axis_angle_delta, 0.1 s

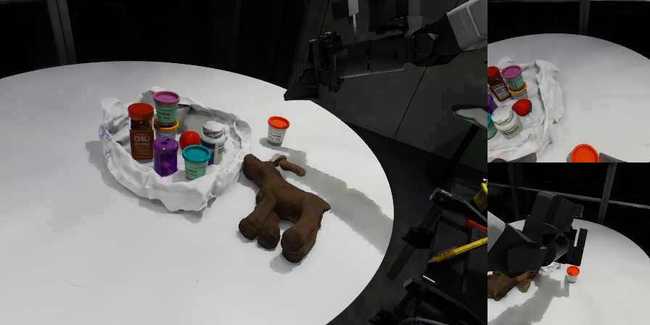R 457 -62 146, 90 18 -40, 19 -98 0, 74. Camera 201 482 360, 45 -69 -56, -78 -61 14

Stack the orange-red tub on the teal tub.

position: -1.5 -3.0 -1.3; rotation: -0.23 0.87 -0.44 8.0; gripper: 7.4
